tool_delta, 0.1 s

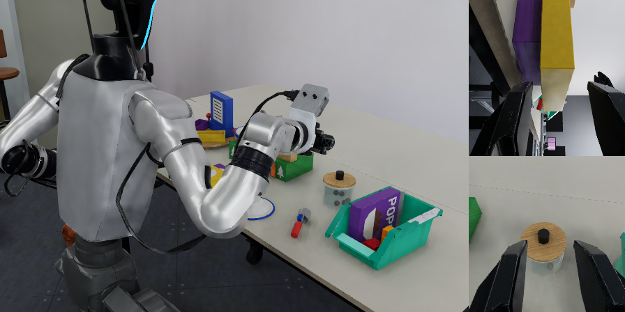R 167 354 888, 59 38 71, 76 2 -65, 30. L -167 488 1017, 99 0 14, 0 -100 0, 36. Camera 526, 0 40 92, 100 0 0

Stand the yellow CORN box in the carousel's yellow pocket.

R500500500500500500501 L498499523500500500501
